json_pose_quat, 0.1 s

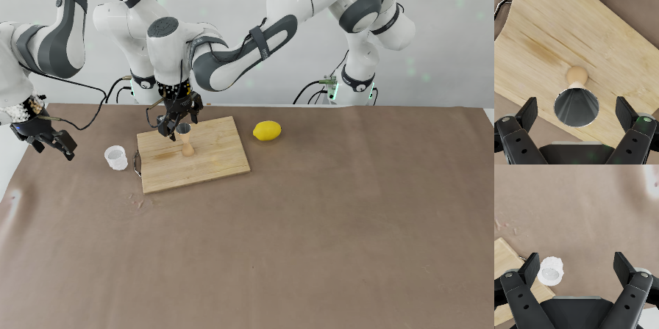R 510 -523 168, 0 0 -100, -28 -96 0, 88. L 380 -210 118, 1 -1 -100, -77 64 -1, 87. Camera 1048 -27 883, -58 1 -81, 0 100 1
{"right": {"position": [0.510, -0.523, 0.168], "rotation": [0.000, 0.990, -0.140, 0.000], "gripper": 0.088}, "left": {"position": [0.380, -0.210, 0.118], "rotation": [0.001, -0.423, 0.906, -0.004], "gripper": 0.087}}

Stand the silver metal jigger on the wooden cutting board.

{"right": {"gripper": 0.087}, "left": {"position": [0.379, -0.160, 0.158], "rotation": [-0.002, -0.437, 0.899, -0.002]}}
